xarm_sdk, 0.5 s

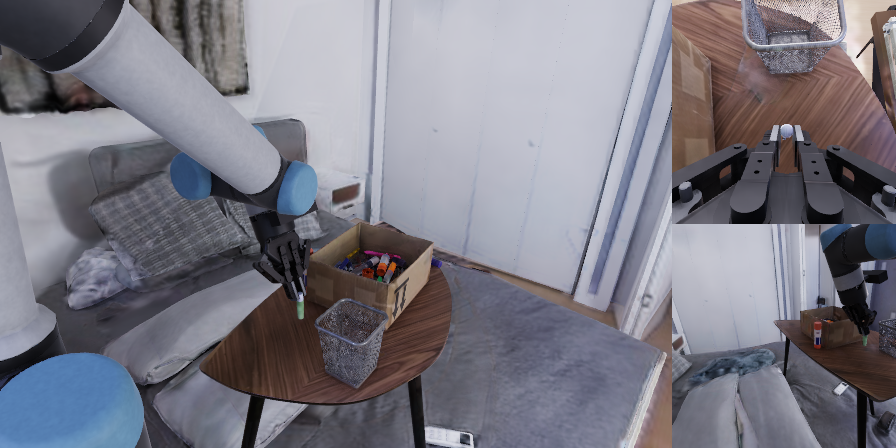R 410 74 110, -4 -40 -91, -100 9 0, 11. Camera -88 -359 544, 75 51 -42, 57 -82 1
arm.set_servo_cartesian([409.9, 73.5, 110.1, 179.8, -23.9, -95.1])
arm.set_gripper_position(114)

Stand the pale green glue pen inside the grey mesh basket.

arm.set_servo_cartesian([411.5, 73.9, 152.3, 180.0, -23.8, -95.1])
arm.set_gripper_position(2)
